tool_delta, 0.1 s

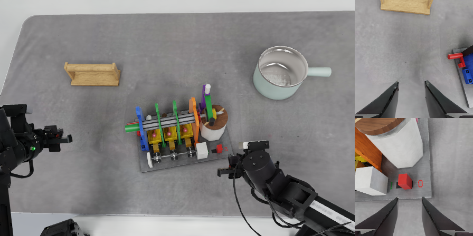R 138 781 230, -31 71 63, 95 27 16, 24. L -326 651 259, 11 80 59, 99 -13 0, 26. Camera 866, -3 91 41, 100 3 0

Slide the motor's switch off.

done
